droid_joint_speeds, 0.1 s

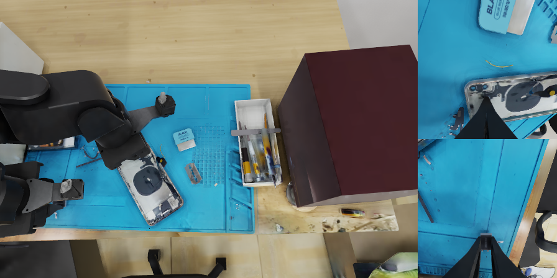R joints -62 4 81 -75 -79 -86 68, 472 5 26, 7 -2 -100, -27 -96 0, 12. L joints 73 9 -102 11 115 25 -66, 626 37 16, 0 -15 -99, 16 -98 15, 0. Camera 721 -140 459, 10 33 -94, 92 -38 -4

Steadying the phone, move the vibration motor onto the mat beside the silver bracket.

[0.00, 0.00, 0.00, 0.00, 0.00, 0.00, 0.00, 0.94, 0.00, 0.01, 0.00, -0.01, 0.00, 0.00, 0.00, 1.00]
